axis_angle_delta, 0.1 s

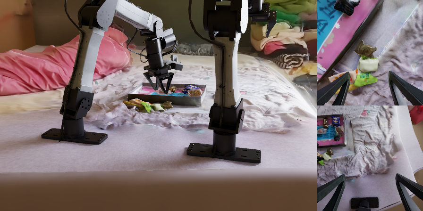R 268 -273 309, 48 -1 -88, -1 -100 1, 98. L 351 48 85, 11 -14 -98, -70 -72 3, 72. Camera -917 -303 420, 92 26 -29, 27 -96 0

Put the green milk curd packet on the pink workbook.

right position: 0.0 0.0 0.0; rotation: 0.03 -0.96 0.29 0.1; gripper: 9.8
left position: -0.6 0.3 -2.9; rotation: 0.11 -0.12 -0.99 11.3; gripper: 7.3
